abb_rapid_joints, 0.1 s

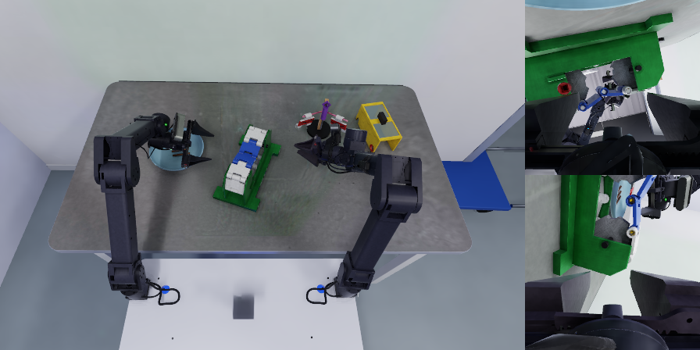R joints -5 108 58 7 -62 36, 423 -182 131, 40 88 -27, -7 32 94, 43. L joints -2 133 99 -52 76 103, 444 123 110, -1 -97 -25, 96 -8 25, 81. Camera -166 -34 928, 52 -2 -85, -1 -100 2
T_ROB_R: MoveAbsJ [-5.5,108.2,57.9,6.6,-62.4,35.5], vmax, fine, tool0;
T_ROB_R: g_MoveTo 43.1;
T_ROB_L: MoveAbsJ [-1.9,133.1,99.3,-51.7,76.3,102.9], vmax, fine, tool0;
T_ROB_L: g_MoveTo 81.5;

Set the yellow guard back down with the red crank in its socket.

T_ROB_R: MoveAbsJ [-8.6,108.5,64.7,-8.7,-59.5,22.8], vmax, fine, tool0;
T_ROB_R: g_MoveTo 44.2;
T_ROB_L: MoveAbsJ [1.9,126.6,86.8,-28.7,76.6,84.3], vmax, fine, tool0;
T_ROB_L: g_MoveTo 83.3;
